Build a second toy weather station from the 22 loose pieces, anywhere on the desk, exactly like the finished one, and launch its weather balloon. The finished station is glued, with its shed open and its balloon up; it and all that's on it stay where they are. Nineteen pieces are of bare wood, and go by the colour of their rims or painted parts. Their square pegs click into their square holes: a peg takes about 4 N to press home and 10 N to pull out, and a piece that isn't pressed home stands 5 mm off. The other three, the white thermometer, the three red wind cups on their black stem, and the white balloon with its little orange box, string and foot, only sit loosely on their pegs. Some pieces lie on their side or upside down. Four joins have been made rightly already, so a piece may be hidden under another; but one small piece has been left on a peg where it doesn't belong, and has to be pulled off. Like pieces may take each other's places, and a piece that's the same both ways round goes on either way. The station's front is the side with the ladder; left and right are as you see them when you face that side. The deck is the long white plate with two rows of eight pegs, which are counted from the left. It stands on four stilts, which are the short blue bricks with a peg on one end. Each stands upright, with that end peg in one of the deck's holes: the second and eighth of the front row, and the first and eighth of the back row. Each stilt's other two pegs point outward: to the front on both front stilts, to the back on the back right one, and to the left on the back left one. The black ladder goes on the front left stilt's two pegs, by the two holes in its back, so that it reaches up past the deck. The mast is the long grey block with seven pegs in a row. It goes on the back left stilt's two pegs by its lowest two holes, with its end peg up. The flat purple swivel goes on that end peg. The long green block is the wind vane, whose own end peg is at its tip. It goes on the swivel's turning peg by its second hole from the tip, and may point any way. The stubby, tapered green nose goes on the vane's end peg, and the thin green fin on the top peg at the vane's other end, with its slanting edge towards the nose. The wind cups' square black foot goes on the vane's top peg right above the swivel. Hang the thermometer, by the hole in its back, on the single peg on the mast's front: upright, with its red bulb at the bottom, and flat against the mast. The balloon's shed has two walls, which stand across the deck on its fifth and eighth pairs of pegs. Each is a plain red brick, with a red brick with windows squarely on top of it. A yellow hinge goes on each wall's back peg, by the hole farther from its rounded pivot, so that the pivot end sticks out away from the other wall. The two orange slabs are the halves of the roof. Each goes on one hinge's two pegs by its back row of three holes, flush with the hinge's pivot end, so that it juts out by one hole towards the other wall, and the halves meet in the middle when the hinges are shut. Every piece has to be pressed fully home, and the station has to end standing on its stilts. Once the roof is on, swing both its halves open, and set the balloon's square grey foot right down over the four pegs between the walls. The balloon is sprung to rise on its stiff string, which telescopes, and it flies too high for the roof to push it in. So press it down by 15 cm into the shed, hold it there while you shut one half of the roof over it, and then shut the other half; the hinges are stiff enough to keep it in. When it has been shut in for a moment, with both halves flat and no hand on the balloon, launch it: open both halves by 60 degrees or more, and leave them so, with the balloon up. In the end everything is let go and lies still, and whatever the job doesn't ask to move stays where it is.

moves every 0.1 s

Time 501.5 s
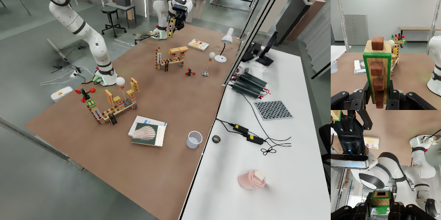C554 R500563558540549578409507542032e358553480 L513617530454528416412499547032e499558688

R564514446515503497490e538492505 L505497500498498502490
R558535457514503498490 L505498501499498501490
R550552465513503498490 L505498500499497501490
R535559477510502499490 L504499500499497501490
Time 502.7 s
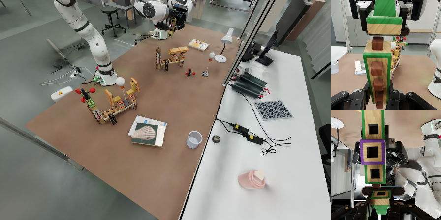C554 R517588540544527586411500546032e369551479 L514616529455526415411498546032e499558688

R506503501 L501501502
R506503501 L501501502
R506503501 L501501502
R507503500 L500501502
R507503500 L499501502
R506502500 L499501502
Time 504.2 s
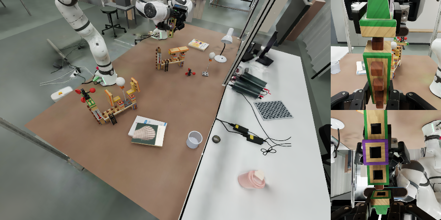C554 R519589540544528585411501546032e371551480 L514617529456527414411499545032e499558688

L499500502
L500500502
L500500502
L500499502
L500499502
L500499502
R500499501496500503490 L500498502
R501497502492500505490 L500498502
R502495504485501508490 L500498502
R504493505481502510490 L500498502
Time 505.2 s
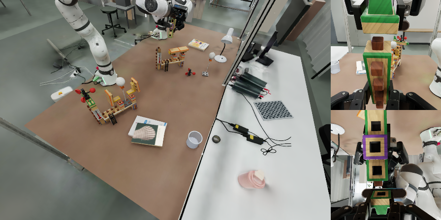C554 R518588541542537583410501544032e371551481 L514617529456527414411499545032e499558688

R506492505479504511490 L500498502
R508492504478504512490 L500498502
R509496501479504511490 L500498502
R509499500481504510490 L500498502
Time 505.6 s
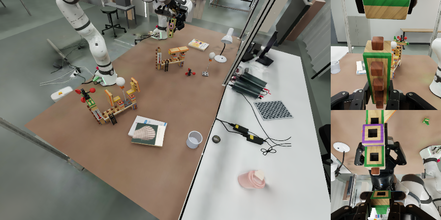C554 R518585544539559571411502546032e372550484 L514617530456527414411499545032e499558688

R508506496487503508490 L500499502
R506510494492502505490
R503512492495502504490
R500513491497502503490
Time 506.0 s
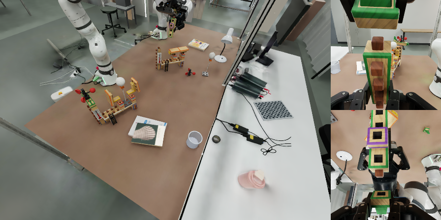C554 R520587544537565566412502547032e376550486 L514616530456526414411498545032e499558689

R498511492497502503490
R497509493497501502490
R496507494498501502490
R496506494498501502490
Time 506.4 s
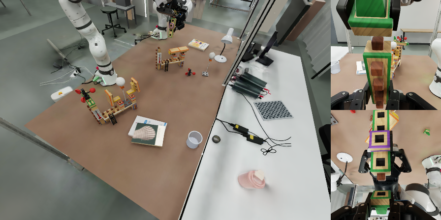C554 R521588543537566565412502547032e376550486 L514616530456527414411499545032e499558689

R495505494
R495505494
R495505495
R495504495
R495504495
R495504495
R495504495
R495504495
R496504496
R496502497
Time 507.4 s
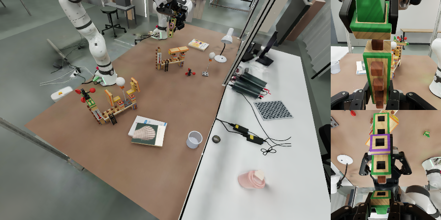C554 R521589542536568564412502548032e376550486 L514616530456527414411499545032e499558689

R497501498
R497501499
R497501499
R497501499
R497500499
R497500499
R497500499
R497500499
R497500499
R497500499
R497499500
R497499500
R497499500
R497499500
R498499500
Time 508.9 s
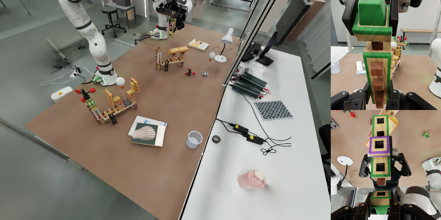C554 R520590542536568564412501548032e376550486 L514616530456527414411499545032e499558689

R498499500
hold
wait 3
R501497500505500497490
R501494500511499495490
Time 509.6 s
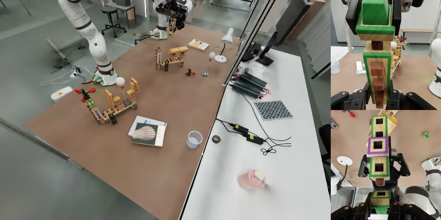C554 R519590542536567565412501548032e375550486 L514616530456527414411499545032e499558689

R501490500519499490490
R501487498524498487490
R501489497525499486490
R500489498524499486490
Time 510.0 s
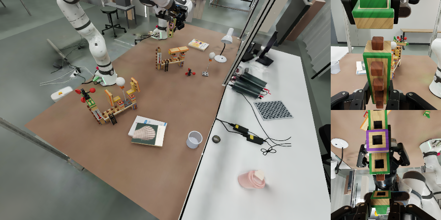C554 R520586541540547579411499546032e373550484 L514616530456526414411499545032e499558689

R499500498518500489490
R498510497513500491490
R499509498508500494490
R500504499505500496490
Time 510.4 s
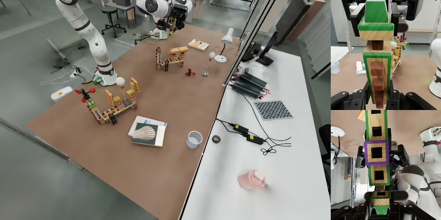C554 R519590540542535584411499546032e372551481 L514616530456526414411499545032e499558689

R502496501503500496490
R502492502503500496490
R503492502503500496490
R503493502503501497490
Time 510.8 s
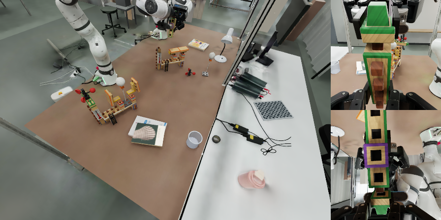C554 R518590540542535584411499545032e371551481 L514616530456526414411499545032e499558689

R503493502503501497490
R503494502503501497490
R504494502503501497490
R504494501503501497490
R504494501503501497490
R504494501503501497490
R504494501503501497490
R504494501503501497490
R503496501502501497490
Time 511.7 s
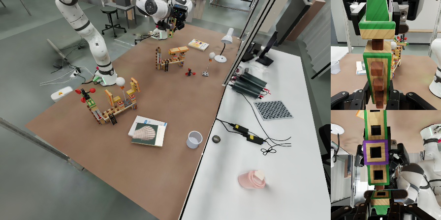C554 R519589540543532584411499546032e371551481 L514616530456526414411499545032e499558689

R502498500
hold
hold
hold
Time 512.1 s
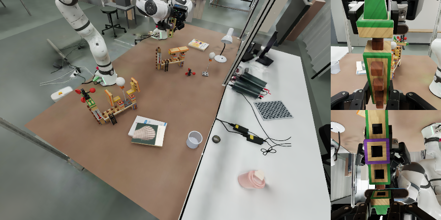C554 R519589540544531584411500546032e371551481 L514616530456526414411499545032e499558689

hold
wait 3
R499503498
R497506495501499499490
R497505496
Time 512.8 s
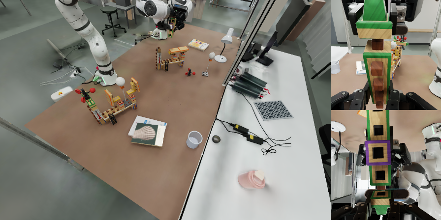C554 R519590540544531584411501546032e371551480 L514616530456527414411499545032e499558689

R497503497
R497500500
R497498501
R497498502
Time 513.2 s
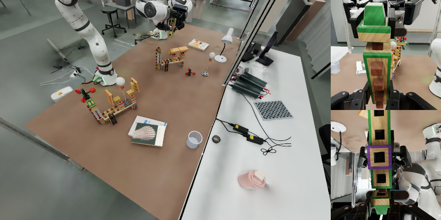C554 R519590539544530584411501546032e371551480 L514616530456527414411499545032e499558689

R498500501
R499502500
R499503499
R499504499
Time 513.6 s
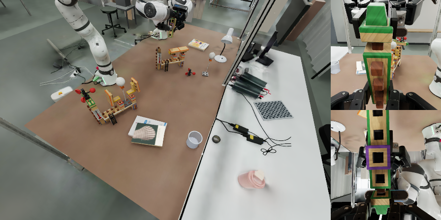C554 R518590539544530585411501546032e371551480 L514616530456527414411499545032e499558689

R499503499
R499503499
R499503500
R499503499
R499503500
R499504500
R500504500
R500504499
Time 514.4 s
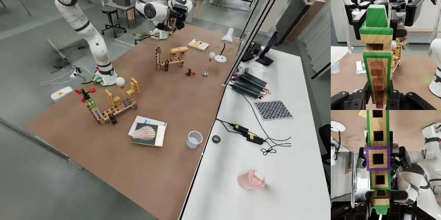C554 R518591539544529585411501546032e371551480 L514616530456527414411499545032e499558689

R500504499
R500504499
R500504499
R500504499
R500504499
R500504499
R499504499
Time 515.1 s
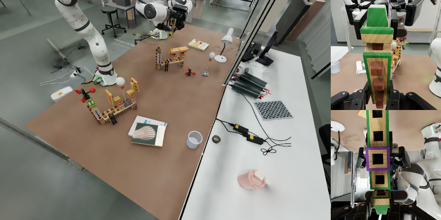C554 R518591539544529585411501546032e371551480 L514617530456527414411499545032e499558689

R499503499
R499503500
R499503500 L500498500
R499503500 L500498500
R499503501 L500498500
R500503501 L500498500
R500503501 L500498500
R500503501 L500498500
R501504501 L500498500
R501504501 L500498500
R501504500 L500498500
R500505500 L500498500
R500506499 L500498500
R500506499 L500498500
R500506499 L500498500
R500506499 L500498500
R500506499 L500498500
R500506499 L500498500
R500506499 L500498500
R500505499 L500498500
R500505499 L500498499
R500505499 L501497499
R501505499 L501497499
R501505499 L501497499
R501505499 L501497499
R501505499 L501497499
R501504499 L501497499
R501502500 L501497499
R501499501 L501497499
R501497501 L501497499
R501495502 L500497499
R501495502 L500497499
R501495502 L500498499
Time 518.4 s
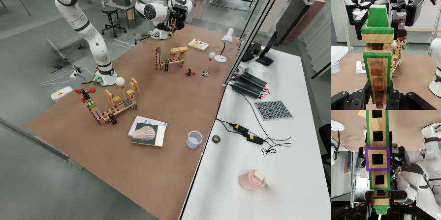C554 R518591539544529585411501545032e371551480 L514617530456527414411499545032e499558689

R501497502
R501498502
R501499502
R501500501
R502501501
R503502501
R503502500
R504502499
R503503498
R502503498
R500503498
R499503498
R498503499
R498503500
R498504501
R498504502
R499505502
R500505503
R501505503
R502506502
R502506502
R503506501
R502506500
R502505499
R502505499
R501505498
R500506499
R500506499
R499506499
R499506500
R499506500
R499507501
R500507501
R500507501
R500507501
R501508501
R501508501
R501508500
R501508500
R501508500
R501508499
R500508499
R500509499
R500510500
R500510500
R500510500
R500510500
R500510500
R500510499
R500510499
R500510500
R500510500
R500510500
R500509500
R500510500
R500510500
R500509500
R500504500
R501499501
R501497501
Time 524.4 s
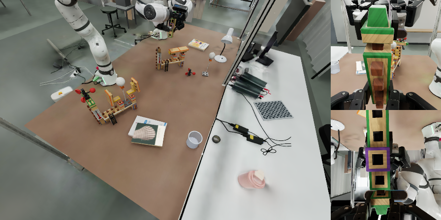C554 R518591539544528585411501546032e371551480 L514616530456527414411499545032e499558689

R502495502
R501496502
R501497502 L500502501
R501498502 L500503502
R501498502 L500503502
R501498502 L500503502
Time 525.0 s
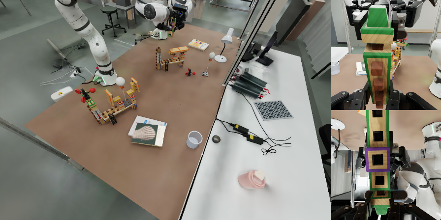C554 R518590539544528585411501546032e371551480 L514616529456526414411499545032e499558689

R501498502 L500503502
R501499502 L500504502
R501499502 L500504502
R501499502 L501504502
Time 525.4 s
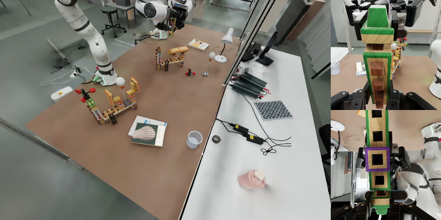C554 R518590539544529585411501545032e371551480 L514615529456526414411499545032e499558689

R501499502 L501504502
R501499502 L501504502
R501499502 L501504502
R501499502 L501505502
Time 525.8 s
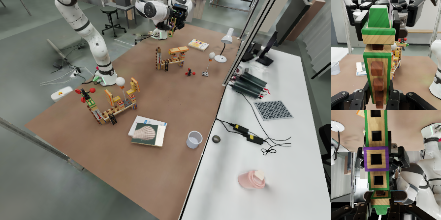C554 R518590539543530585411500545032e370551480 L514615529456526414411499545032e499558689

L501505502
R502499498 L500505502
R503499497 L499505502
R503499497 L499505502
R503498497 L499505502
R504497496499500501490 L499505502
R504495497 L499505502
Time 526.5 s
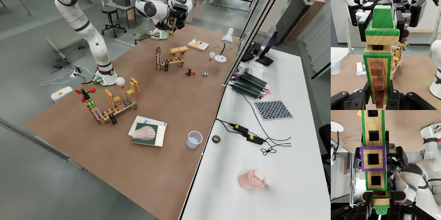C554 R517590540543531585411500545032e371551480 L514615529456526414411499545032e499558689

R505494497 L499505502
R505494497 L499505502
R505493497 L499505502
R504494497 L499505502
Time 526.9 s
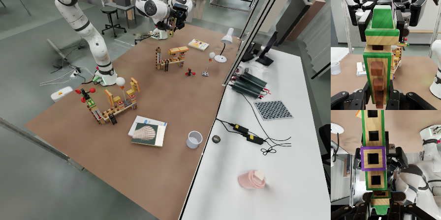C554 R518590540542532585411500545032e371551480 L514615529456526414411499545032e499558689

R504494497 L499505502
R504494497 L499504502
R504495497 L498503502
R503495497 L498502501
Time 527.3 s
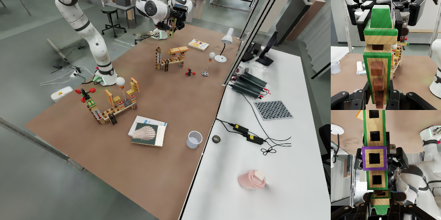C554 R518591540542533584411499545032e371551480 L514616530456526414411498545032e499558689

R503495497 L498501501
R502495497
R502495496
R502495496
R502496496
R502496496
R502496496
R501497496
R501497496
R501497497
R501497497
R502497497
R502497497
R502497497
R502498497
R502497497
R502497497
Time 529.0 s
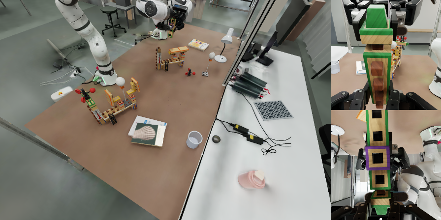C554 R518591539543533584411499545032e371551480 L514617530456527414411499545032e499558689

R502497497
R502497497
R501497497
R501497498
R500497498
R500497498
R500497498
R499497499
R499498499
R499498500
R500498500
R500498501
R501498501
R502499501
R502499500
R503499500
R502500499
R501500498
R501501498
R500502498
R501502498
R501502498
R500502498
R500502498
R500502499
R500502499
R500502499
R500502499
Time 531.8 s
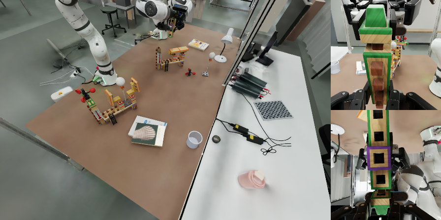C554 R518591539543532585411500545032e371551480 L514616530456527414411499545032e499558689

R500502499
R500502499
R500503499
R500503499
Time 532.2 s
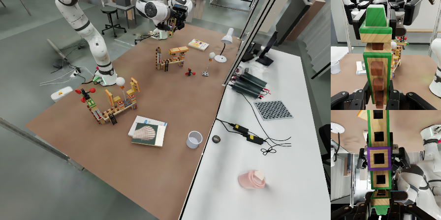C554 R518591538543531585411500545032e371551480 L514616530456527414411499545032e499558689

R500503500
R500501502
R500498503500501499490
R501496504
R501494505
R501495505
R501495505
R501495505
R501496505
R500497504
R500498504
R500499504
R500500505
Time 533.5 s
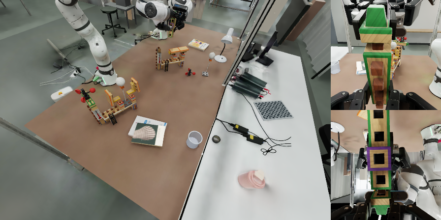C554 R518591539543531585411500545032e371551480 L514616530456527414411499545032e499558689

R501501506
R502502506
R504502504
R505502503
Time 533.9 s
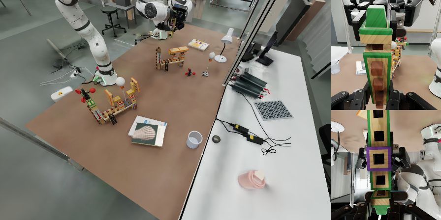C554 R518591539543530585411500545032e371551480 L514616530456527414411498545032e499558689

R504501501
R503500499
R502500498
R501500498
R499500498
R498500499
R497500500
R497500501
R497501502
R497501503
R498502503
R499502504
R500502503
R501503503
R502503502
R502502501
R502502500
R502502500
R501502499
R500502499
R499502499
R499502499
R498503500
R498503500
R498503501
R498504502
R499504502
R499504502
R500504502
R500504501
R500504501
R500504501
R500505500
R500505500
R500505500
R500505499
R499505500
R499506500
R499505500
R499505500
R499505500
R499505500
R499505500
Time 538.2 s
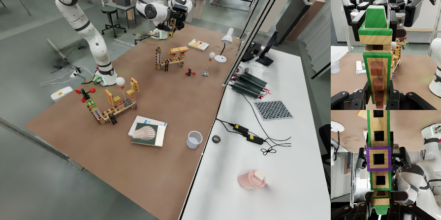C554 R518591539543530585411501545032e372551480 L514617530456527414411499545032e499558689

R499505499 L501498499
R499504499 L501498499
hold
R499498500
R499498500
R499498500
R499498500
R499498500
R499498500
R499498500
R499498500
R499498500
R499501499
R500504499 L500500500
R499507499 L501497501
R499510498 L501494501
R499510498500500501490 L501494501
R499512498499500502490 L501492502499500500490
R498514498498500503490 L501490502
R498516498499502503490 L501488502
R498517497500504503490 L502487503
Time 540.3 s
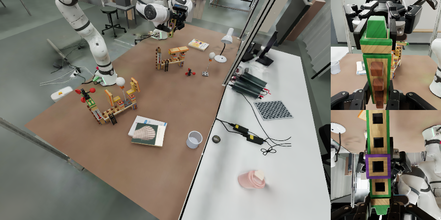C554 R518593539544531584411501546032e371551480 L514616530456527414411499545032e499558689

R498517497501504502490 L501487503
R498516497502503501490 L501486503
R498516498501498501490 L501486502
R498516499500494501490 L502486502
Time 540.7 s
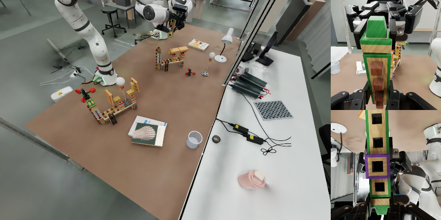C554 R518593539545529584412501547032e371551480 L514616530456527414411499545032e499558689

R499516499498494501490 L502486502
R500516499497494502490 L503486503
R501516500497497502490 L503487503
R502516501498500503490 L503487503
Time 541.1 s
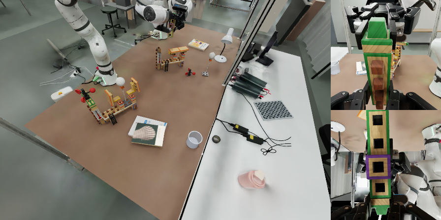C554 R517593538544529585411501546032e371551479 L514616530456527414411499546032e499558689

R502517501498500503490 L503488503
R502517501498500503490 L503488503
R502517501498500503490 L503488503
R501517501498500503490 L503488503
R501517501498500503490 L502488503
R501517501498500503490 L502488503
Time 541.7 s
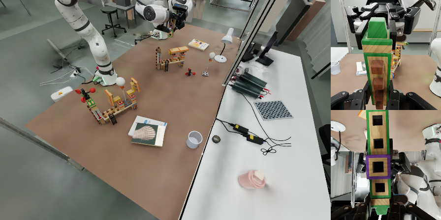C554 R518593538544529585411502546032e371551479 L514615530456527414411500546032e499558689

R501518501498500503490 L502489503
R501519500498500504490 L501491502
R500520500498500504490 L501491502
R500520500498500504490 L501492502
R500521500498500504490 L501492502
R500521500498500504490 L501492502
R500521500498500504490 L501492502
R500521500498500504490 L501492502
R500521500498500504490 L501492502
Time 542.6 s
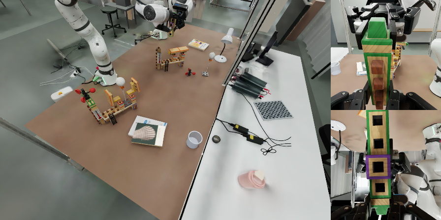C554 R518592538545529585411502546032e371551480 L514615530456527414411500546032e499558689

R500521500498500504490 L500493502
R500523500498500504490 L500494502
R500524500498500504490 L500495501
R499525500498500504490 L500497501
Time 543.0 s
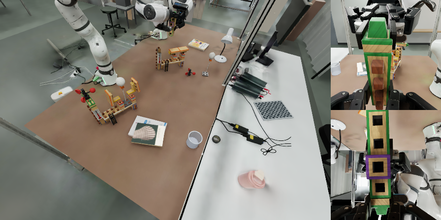C554 R518591539545528585411502546032e371551479 L514613530456526414411500545032e499557690

R499526500498500504490 L500497501
R499526500498500504490 L500497501
R499526500498500504490 L500497501
R499526500498500504490 L500497501
R499526500498500504490 L500497501
R499526500498500504490 L500498501
R499527500498500504490 L500498501
R499528500497500504490
R500500500500500500490 L500500500
